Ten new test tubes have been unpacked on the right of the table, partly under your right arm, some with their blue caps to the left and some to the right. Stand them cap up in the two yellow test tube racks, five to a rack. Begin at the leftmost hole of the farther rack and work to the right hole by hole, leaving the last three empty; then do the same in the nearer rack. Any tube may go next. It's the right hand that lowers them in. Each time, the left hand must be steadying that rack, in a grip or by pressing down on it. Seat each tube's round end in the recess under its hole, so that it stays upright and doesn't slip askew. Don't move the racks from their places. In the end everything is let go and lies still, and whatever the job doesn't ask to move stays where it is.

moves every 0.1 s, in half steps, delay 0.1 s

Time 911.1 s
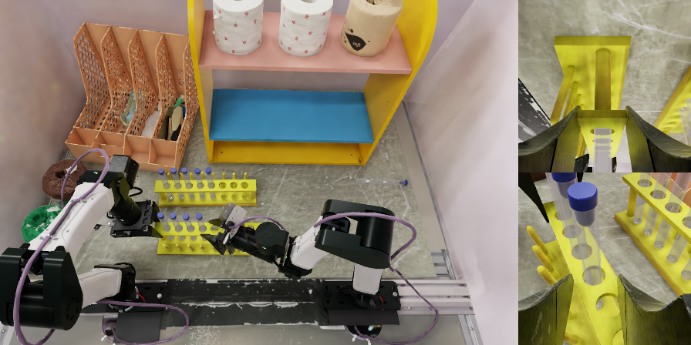C558 R478707338409506540540500592038 L446714337514599499498501600037

R616488575442546491500
R630506609433558490500
R638526619427564489500
R643536608426564490500
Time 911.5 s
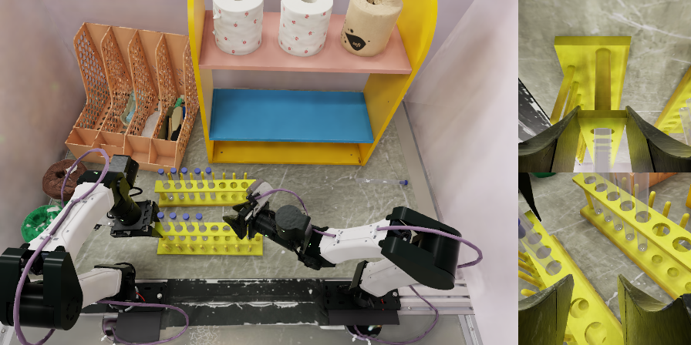C558 R495699350419515556558521578038 L446714337514599499498501600037

R642532598426564495500
R641516588429566501500
R642502581433568506500
R648502564435570510500
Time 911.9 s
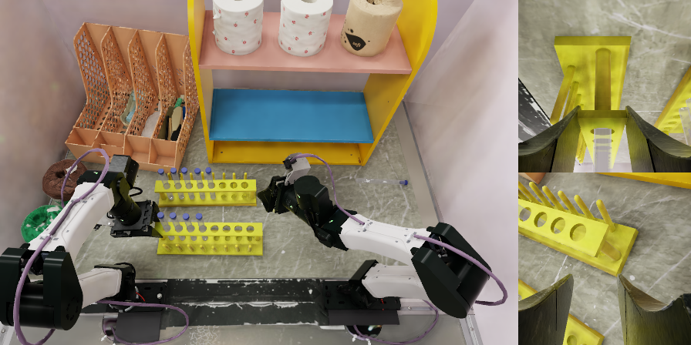C558 R518704368445539573582540541038 L446714337514599499498501600037

R654506551437570511500
R660508534439570512500
R663504524439572512500
R666502516441572513500
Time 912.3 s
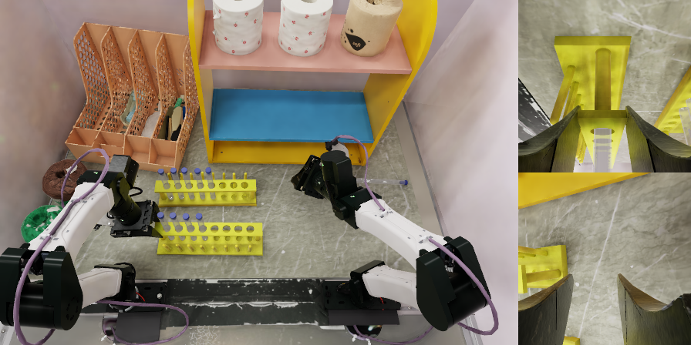C558 R544706378472560575587549492038 L446714337514599499498501600037

R665502509441574513500
R668512501439574512500
R668516492437576511500
R668514489438578509500
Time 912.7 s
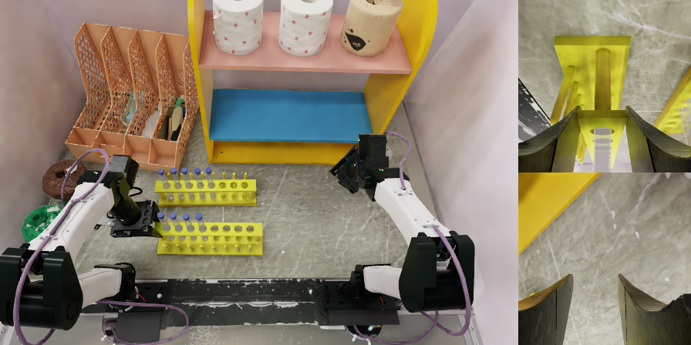C558 R572708383498578562570546445038 L446714337514599499498501600037

R668512489438582507500
R666512493437584504500
R665512494436586501500
R647514500441580497500
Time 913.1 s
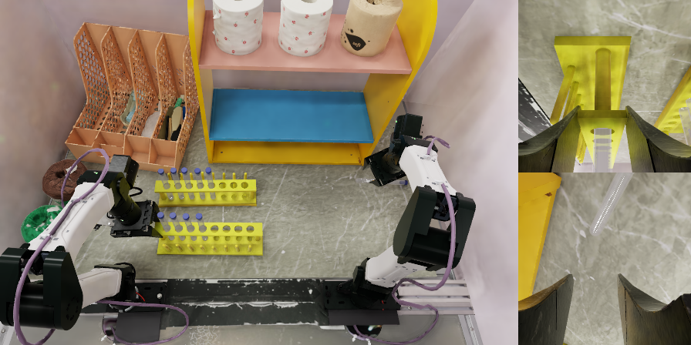C558 R598711387514593534537527411038 L446714337514599499498501600037

R631514504447574496500
R593520505459556494500
R564526506470542496500
R534524490479524496500
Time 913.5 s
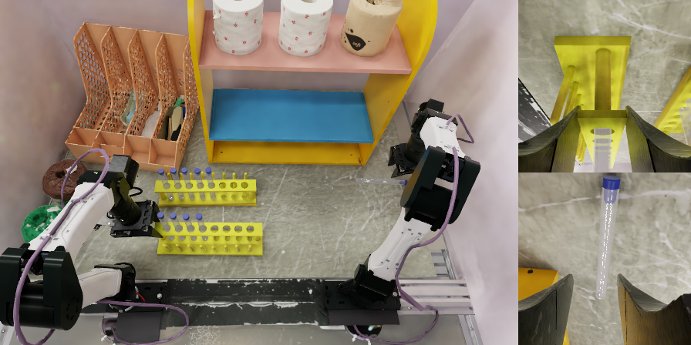C558 R618717393521597508505507400038 L446714337514599499498501600037

R517520484486512496500
R513504482490506497500
R512494484493504496500
R511494481491502495500
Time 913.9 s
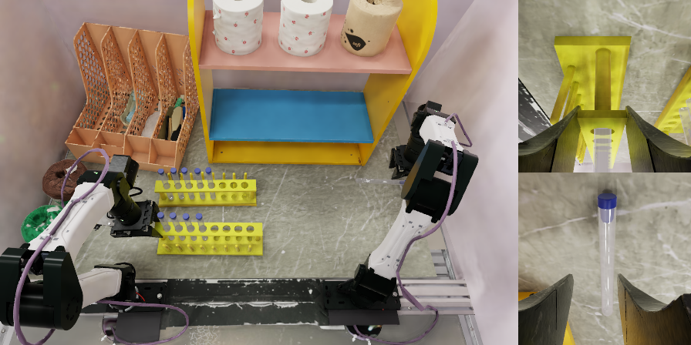C558 R619721394521598502498503400038 L446714337514599499498501600037

R511494481491502495500
R511494481491502495500
R511494481490502497500
R509494485492502498500
R507494488494502499500
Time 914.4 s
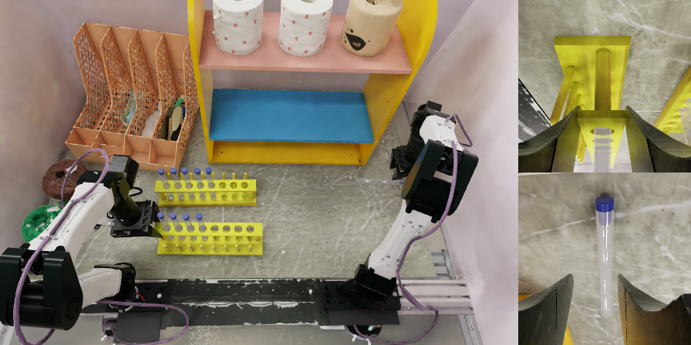C558 R620721393522597501498501400038 L446714337514599499498501600037

R506494494
R503494499
R502496504
R500498504
